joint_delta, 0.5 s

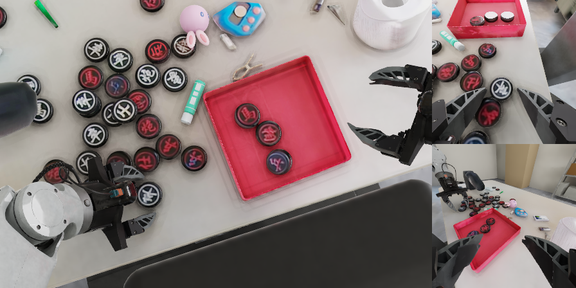R joints -120 -52 82 -69 19 -36 39, 218 -264 126, 57 67 -47, 76 -65 0, 78. L joints 93 -60 -52 -65 22 -10 -43, 199 114 14, 0 -57 -82, -100 -1 0, 59. Camera 86 22 1075, 15 -5 -99, -30 -95 0

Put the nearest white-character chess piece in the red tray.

R500500500500500500500501 L498499501502501496501473
